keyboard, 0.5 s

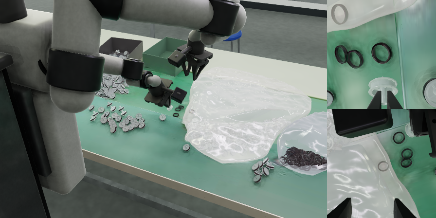R 94 506 968, -8 99 6, -72 -10 68, 32. L 14 641 994, 36 88 31, -49 47 -74, 4. Camera 692, 0 55 83, 100 0 0

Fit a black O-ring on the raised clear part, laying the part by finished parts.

R> a15 f37 w5 i7 q9 l4 L> a62 r31 w19 k6 e1 l9 x4
